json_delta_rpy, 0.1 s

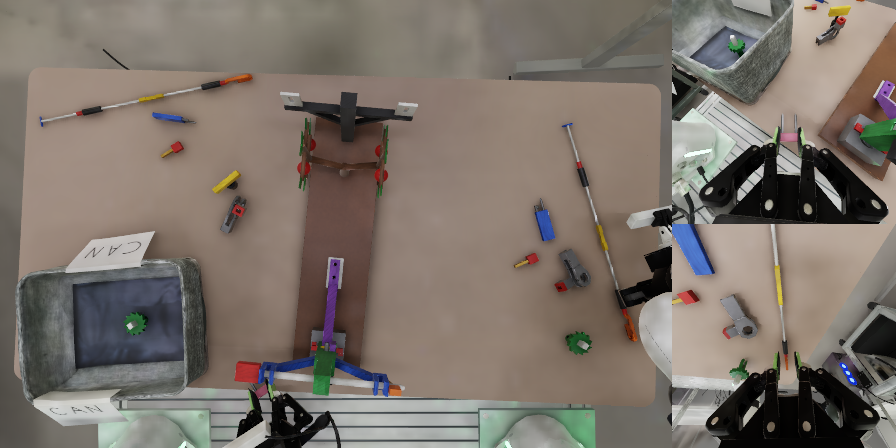R 347 -508 58, -25 -7 -96, 28 -96 0, 29. L 179 139 56, 59 34 -73, 50 -87 1, 31. Camera 455 -8 852, 2 2 -100, -1 -100 -2

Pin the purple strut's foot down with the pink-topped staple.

{"left": {"position": {"x": 0.3, "y": 0.2, "z": 10.9}, "rotation": {"roll": -1.6, "pitch": 0.8, "yaw": 0.9}, "grip": 0.00}}
